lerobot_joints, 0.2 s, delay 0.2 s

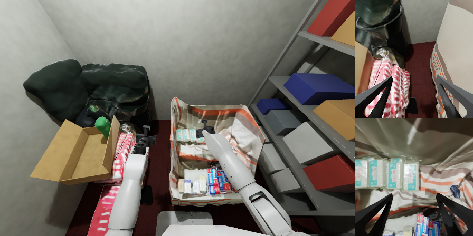R joints -16 -12 25 77 -41 -54 -34, 666 -144 181, 51 -6 -86, 3 -100 9, 89. L joints -5 9 0 -97 1 40 1, 604 289 234, 79 6 -61, -3 -99 -13, 89. Torso joints -170. Base. Camera 162 63 956, 65 1 -76, 1 -100 0
{"right_j1.pos": -16.4, "right_j2.pos": -11.9, "right_j3.pos": 24.8, "right_j4.pos": 77.2, "right_j5.pos": -40.7, "right_j6.pos": -53.8, "right_j7.pos": -33.5, "right_grip.pos": 99, "left_j1.pos": -5.0, "left_j2.pos": 9.1, "left_j3.pos": 0.1, "left_j4.pos": -96.8, "left_j5.pos": 0.6, "left_j6.pos": 39.8, "left_j7.pos": 1.1, "left_grip.pos": 99, "t1.pos": -170.0, "forward.pos": 0.0, "left.pos": 0.0, "turn_left.pos": 0.0}

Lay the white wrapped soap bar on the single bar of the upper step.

{"right_j1.pos": -16.5, "right_j2.pos": -12.0, "right_j3.pos": 24.8, "right_j4.pos": 77.2, "right_j5.pos": -40.8, "right_j6.pos": -53.8, "right_j7.pos": -33.7, "right_grip.pos": 100, "left_j1.pos": -5.0, "left_j2.pos": 9.1, "left_j3.pos": 0.1, "left_j4.pos": -96.8, "left_j5.pos": 0.6, "left_j6.pos": 39.8, "left_j7.pos": 1.1, "left_grip.pos": 99, "t1.pos": -170.0, "forward.pos": -0.3, "left.pos": 0.0, "turn_left.pos": 0.0}
